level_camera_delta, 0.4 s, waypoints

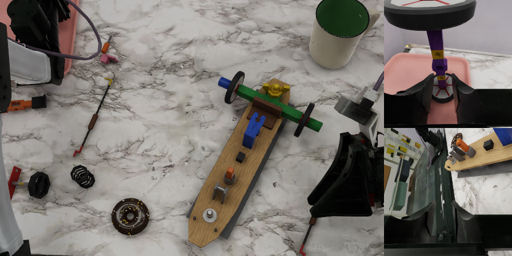R 161 579 137, -97 23 -10, 11 76 64, 32. L -363 644 647, -18 -3 98, 98 0 18, 33. Camera 697, -5 91 41, 100 5 0

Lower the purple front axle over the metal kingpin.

R500500500501500500501 L498508501497500499499
